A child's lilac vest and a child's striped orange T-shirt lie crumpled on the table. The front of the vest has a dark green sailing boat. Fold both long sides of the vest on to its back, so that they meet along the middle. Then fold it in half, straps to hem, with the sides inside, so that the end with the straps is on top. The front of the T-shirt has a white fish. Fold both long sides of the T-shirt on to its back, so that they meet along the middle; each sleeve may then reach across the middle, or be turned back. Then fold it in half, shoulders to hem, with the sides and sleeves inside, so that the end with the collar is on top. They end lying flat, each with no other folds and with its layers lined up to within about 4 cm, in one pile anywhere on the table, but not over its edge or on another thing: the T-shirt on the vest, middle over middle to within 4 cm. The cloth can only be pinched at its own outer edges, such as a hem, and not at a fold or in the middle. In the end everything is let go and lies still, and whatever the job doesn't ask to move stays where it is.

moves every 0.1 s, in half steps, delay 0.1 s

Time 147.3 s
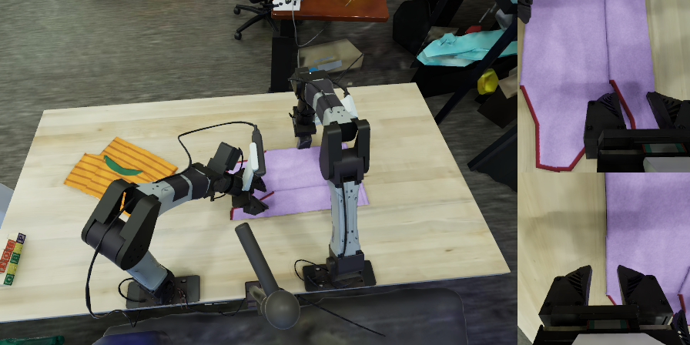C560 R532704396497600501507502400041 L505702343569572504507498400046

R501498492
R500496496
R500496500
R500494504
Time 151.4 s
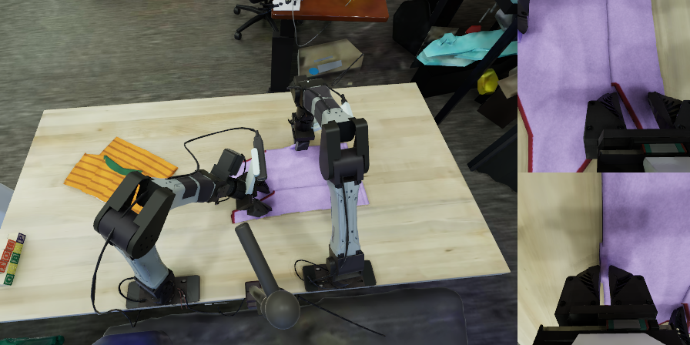C560 R532711395497600502507502400012 L508709344572569505507500400046

R506420450506500499490 L489516491495500508500
R504396454512502499490 L489518491495500508500
R504390456512502499490 L489516491495500508500
R506392448514502499490 L489516491495498508500
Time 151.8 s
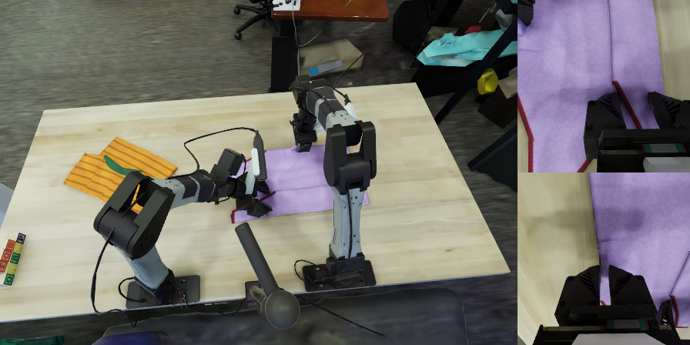C560 R532706391497600503508503400012 L508709344572569505507500400046

R511402441516502499490 L489516491495500508500
R513414439516504499490 L489516493495500508500
R511412441522504500490 L489518491495500508500
R511414441526504500490 L489516491495500508500
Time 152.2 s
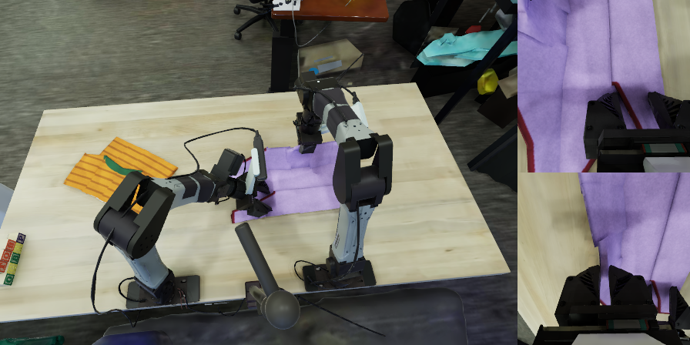C560 R533691381495599510508510401012 L508709344572569505507500400046

R511424443526504498490 L489516491495500508500
R511428445536504499490 L489516493495500508500
R511436443542504500490 L489516493495500508500
R512448453538504501490 L489516493495500508500
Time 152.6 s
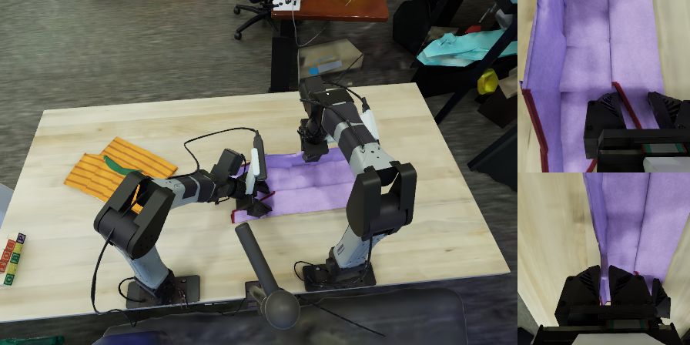C560 R533683369495598519509519402012 L508709344572569505507500400046

R511456461546506502490 L489516491495500508500
R511470469554506503490 L489516493497500508500
R509498471560506503490 L489516493497500508500
R509504487564508506490 L489516493495500508500
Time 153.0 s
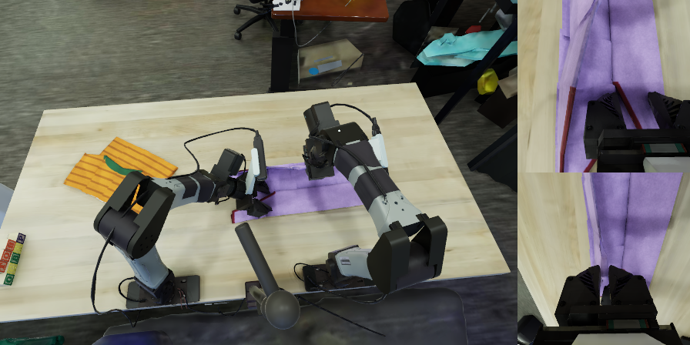C560 R534682356494593535509535407012 L508709344572569505507500400046

R506520519568508506490 L489516493495500508500
R503530536568508508490 L489516493497500508500
R499534552560508507490 L489516493497498508500
R497528562553508509490 L489516493497498508500
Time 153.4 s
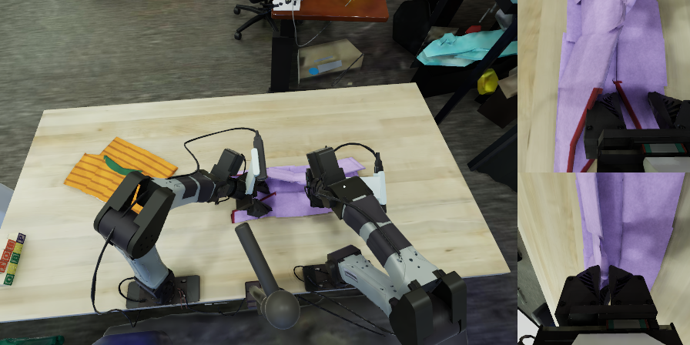C560 R536694351493583556509556418012 L508709344572569505507500400046

R491518576549506508490 L489516493497498508500
R491520576545504508490 L489516493497498508500
R493506556534504507517 L489486493497498508500
R499492536524502504517 L489456493497498508500
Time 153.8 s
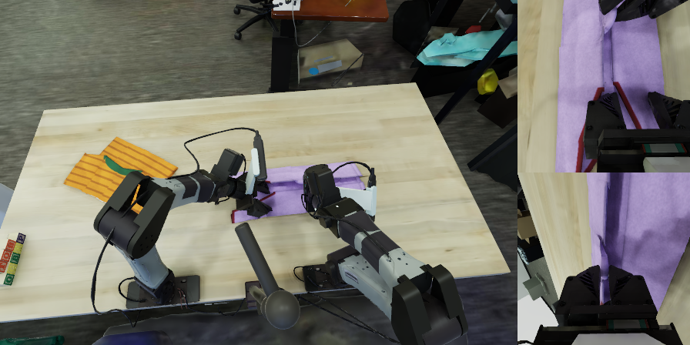C560 R535702358491570571506571430013 L508709344572569505507500400046

R504484518514502501514 L489428493497498508500
R500462526520502504500 L492424497
R499436508520502504512 L471422506503496506500
R501416488518502504512 L445434507505492508500
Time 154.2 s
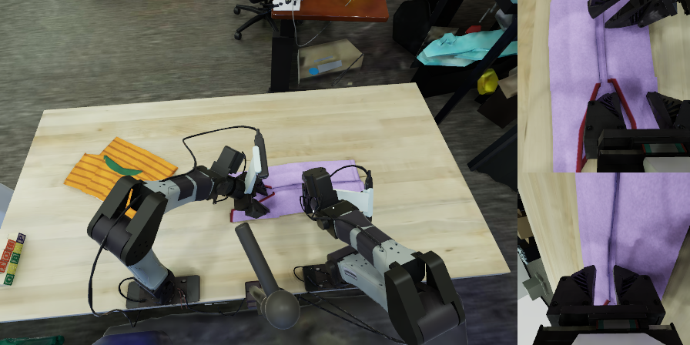C560 R535706358491570571506571430030 L506705342568573502508495400046

R507404468514504501507 L421442505505490512500
R496428478505496494500 L409444508507488515500
R485454493495490486500 L405450504507490517500
R478474504492484481500 L406456498506492519500
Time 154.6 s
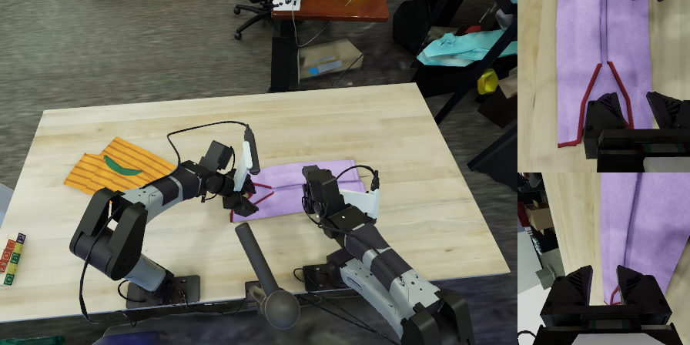C560 R533693356488564576506577437038 L497701341563577504512495401046

R469478507492480479500 L406458496506492521500
R465466513498476482500 L404458496506492521500
R460460517502476482500 L404456496506492519500
R458458520501474484500 L404454498506492519500
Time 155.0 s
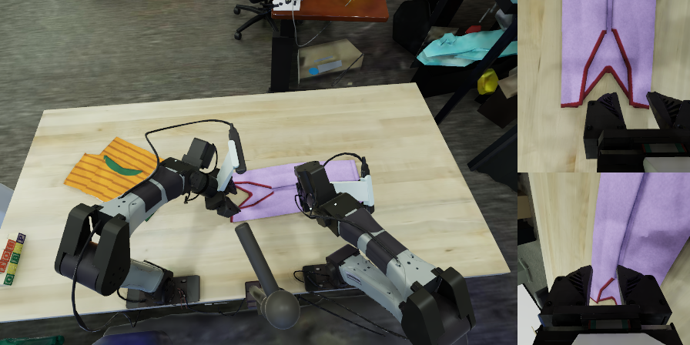C560 R529695355487572568521569431038 L483698340554584506519495402046

R456462518502472482500 L404452500506492519500
R458464516499472484500 L408450500508492519500
R455466514499470484500 L406450500508492519495
R455466514499470484500 L406450496508492521495
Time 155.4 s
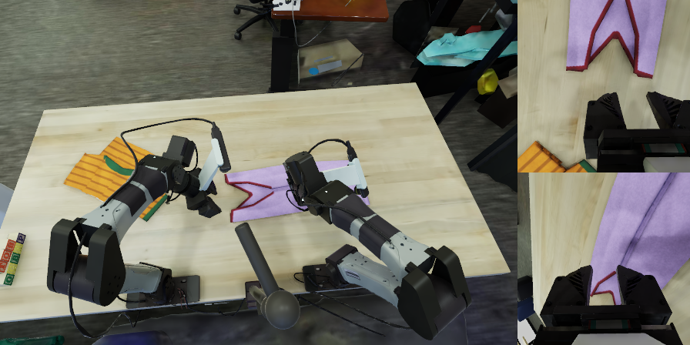C560 R522692357485576563539563433038 L466696339544590508526496404045

R453470514497470484500 L406452496508494521500
R453470512497470484500 L404452496508494521500
R451472512497470486500 L402454494508494521500
R453474510497470486500 L404454494506494521500
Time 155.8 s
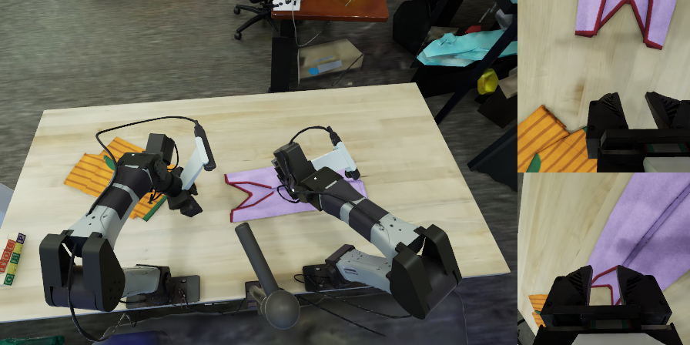C560 R515690359484580558554556437038 L452693338534594510533498405042

R453478512497470486500 L404454492506494523500
R453478512497470484500 L404454492506494523500
R453478512497470484500 L404456492508494523500
R453480510495470484500 L403456490508494523500
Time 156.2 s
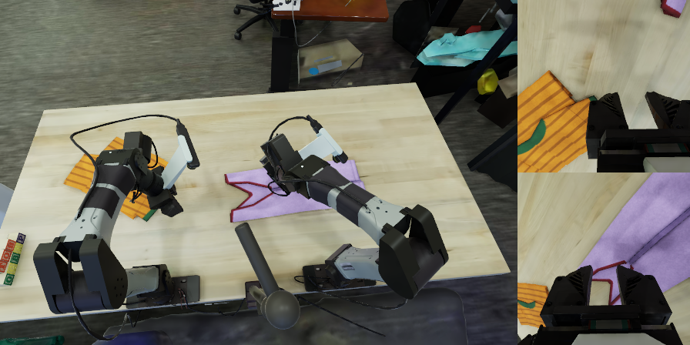C560 R508690360483584552568548444038 L438690337523597510538501408041

R453482510495470486500 L403456490508494525500
R455484508495470486500 L404454492506494525500
R455486508495470486500 L404456492506494525500
R455486508493470483500 L402456492506494525500
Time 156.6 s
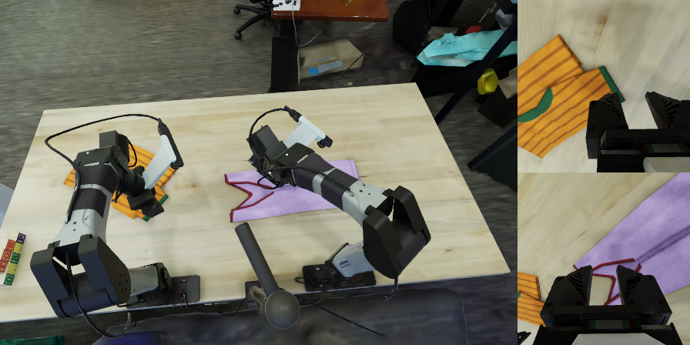C560 R501690362483587546579540453038 L423688336513598512543505410041

R453486508493470483500 L403462490504494524500
R453490506493468483500 L403462488502494524500
R455492504493468483500 L401464489502494524500
R459494505493470483500 L403464490502494524500
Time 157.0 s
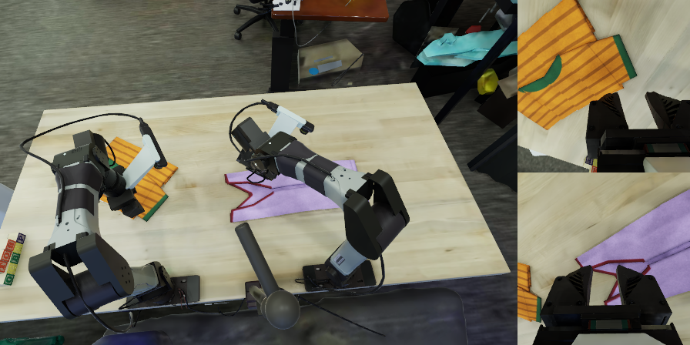C560 R494690363485591540588530464038 L409685335502599512548510413041

R451498506492466481500 L430468492502498520500
R445500507490462477500 L460470497503500514500
R439504507490458475500 L482472500505502508500
R441510505488456473500 L488472501505502506500
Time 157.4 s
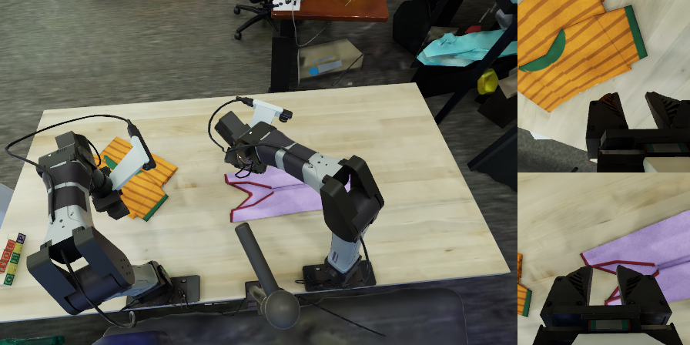C560 R485692366488594533596520479038 L400684333495599510549511414041

R448514501486456473500 L490472501506502505500
R454514502486458473500 L490472503506500505500
R472508496490468479500 L492476501506500505500
R489514491491478485500 L496484498
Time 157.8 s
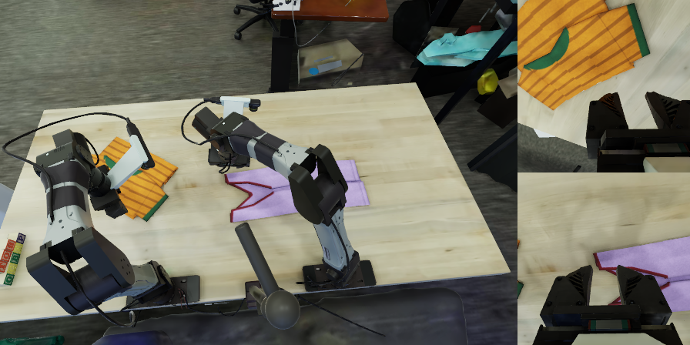C560 R475695368493596526600507499038 L399682334493599512548514413041

R501518488493486489500 L498490496
R498518496497492494500 L500492496
R492518499498494496500 L500496498
R490516499
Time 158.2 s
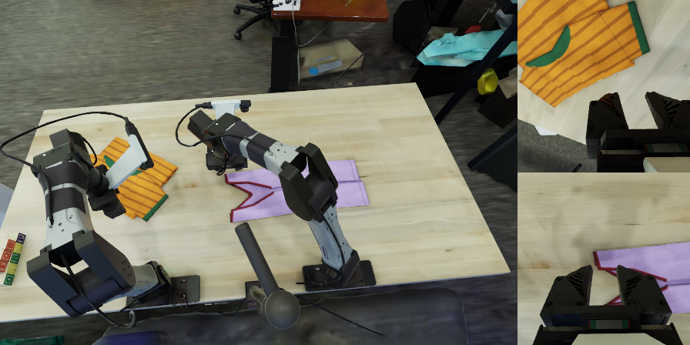C560 R474699367497597523600502506038 L398681334492599512548514413041

R490514501500496498500
R490516503
R492518503500496498500
R492518503
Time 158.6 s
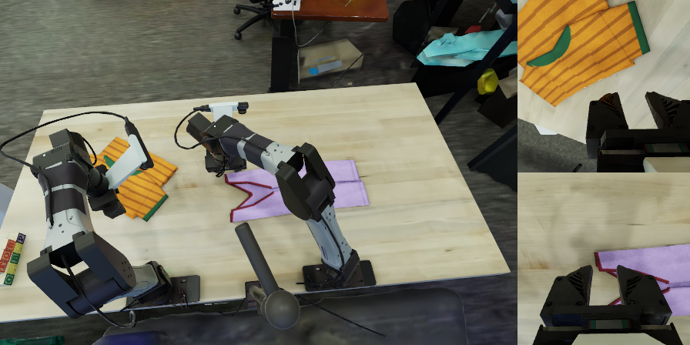C560 R474701367498598522600500508038 L398681333492599512548515413041

R494512503
R496508502
R498504500
R498504500
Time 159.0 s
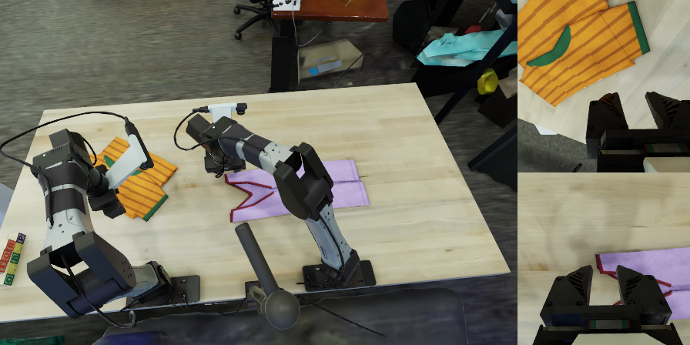C560 R473703367498598522600500509038 L398681333492599512548515413041

R498504500
R498504500
R498504500
hold
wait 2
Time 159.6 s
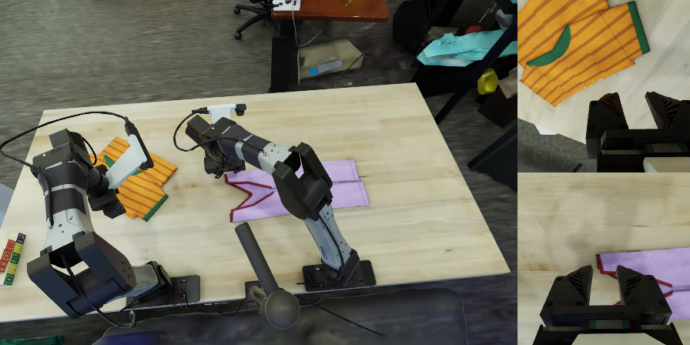C560 R473703367498598522600500509038 L398681334492599513548515413041

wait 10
R494512495500492500500
R491522489500486500500
R489532483500482500500
R496532480498484500500
R497526486498490500500
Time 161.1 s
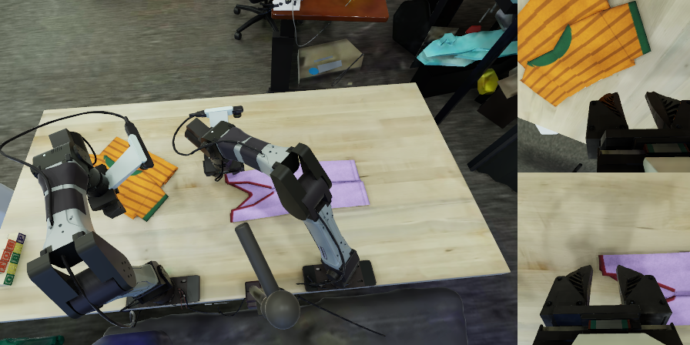C560 R472706366498597522599499514038 L398681334492599513548515413041

R497518494500494502500
R496516496
R501522492
R503520490
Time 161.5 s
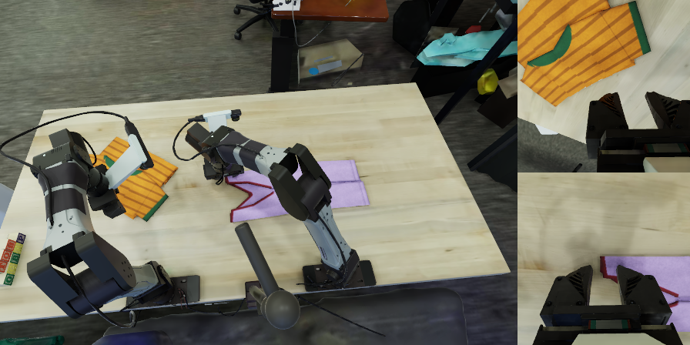C560 R471709366497597523599499517038 L398681334492599513548515413041

R503520490
R503520490
R503520490
R503520490
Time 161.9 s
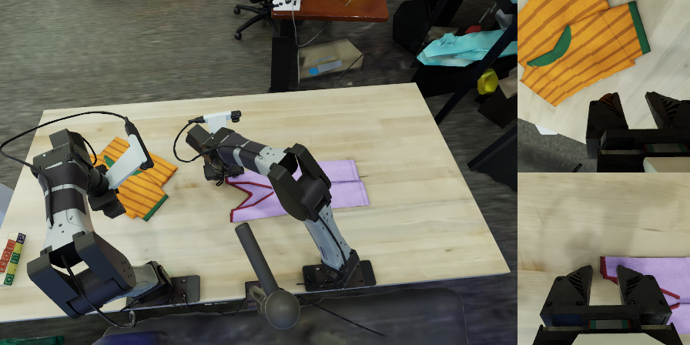C560 R471710366497597523598499517038 L398681334492599513548515413041

R501520490496498502462
R501520490494498501462
R503522484492498501482
R510522479490500499489
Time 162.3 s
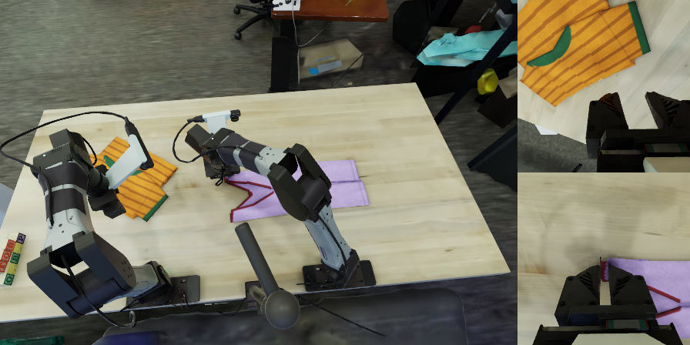C560 R470710367496596526598500518012 L398681334492599513548515413041

R510520481490500499489
R510520481490500499489
R510520481490500497490
R510520481490500497490
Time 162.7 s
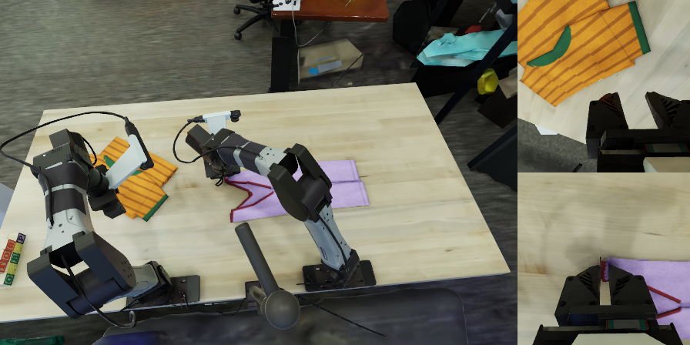C560 R470710367495596526598500518012 L398681334492599513548515413041

R510520481490500497490
R510520481490500497490
R510520481490500497490
R510520479490500497490
R510520481490500497490
R510520481490500497490
R535484485488500505490
R563448489487500513490
R583414493486500519490
R594380504490502523490
R585358513496500528490
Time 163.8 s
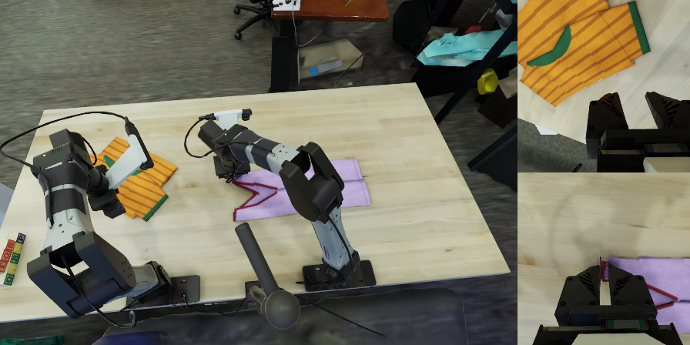C560 R478706366491598520598506517012 L398681334492599513548515413041

R582356507498498528490
R583368497496496528490
R581372495493494530490
R579366497495494534490
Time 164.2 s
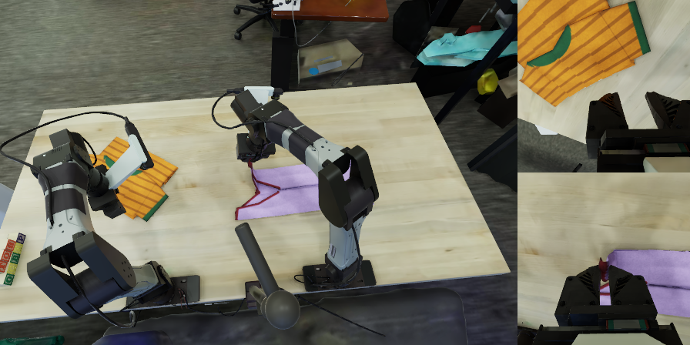C560 R493688370480596518597518513012 L398681334492599513548515413041

R576358499499494538490
R581360493501494538490
R583364489501492538490
R578384485505492533490
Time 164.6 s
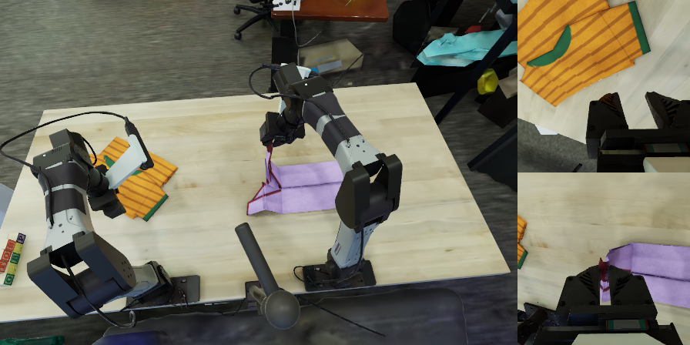C560 R506675374468593517595531509012 L398681334492599513548515413041

R568400482510494527490
R560414477514494523490
R562422481518496522490
R567426490522498520490
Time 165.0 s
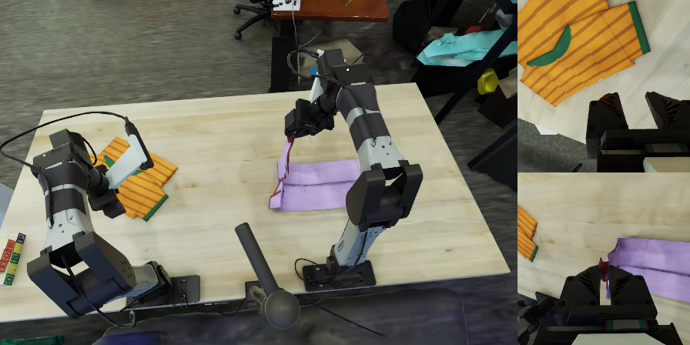C560 R521664375458589517591542506012 L398681334492599513548515413041

R571432494524500520490
R569450492521498516490
R567464492517494514490
R561476489513492511490
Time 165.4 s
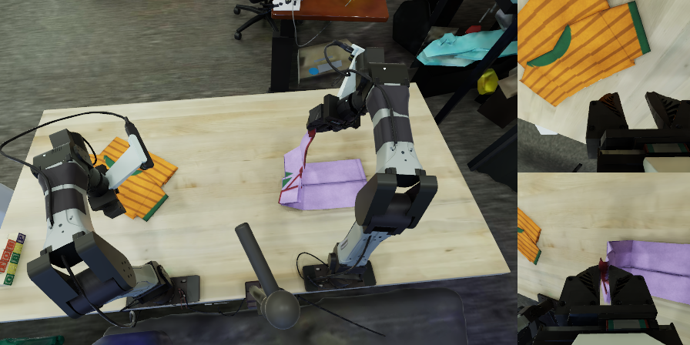C560 R537659376453584526588548505012 L398681334492599513548515413041

R561490489511492509490
R559500493507492509490
R552506497507492507490
R530502497505492506490
